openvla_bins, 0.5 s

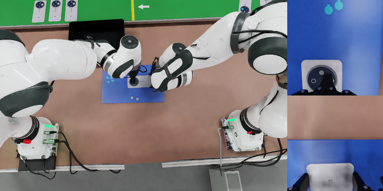R 47 -85 1100, -28 31 91, 5 95 -30, 73. L -60 -98 1085, -2 31 95, -5 -95 31, 1. Camera 1029, 0 -31 -95

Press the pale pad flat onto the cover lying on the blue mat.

128 128 128 128 128 128 169 128 129 129 128 128 128 1
